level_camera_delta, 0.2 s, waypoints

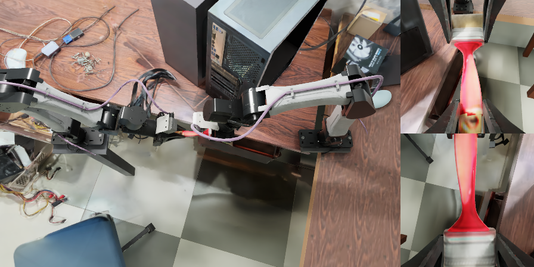R 37 827 268, -40 92 -1, 2 2 100, 43. L -68 833 268, 92 40 -4, -3 -3 -100, 19. Camera 979, -1 95 30, 100 1 0

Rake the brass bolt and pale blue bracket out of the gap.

R498499503501500501494 L500500500500500500481
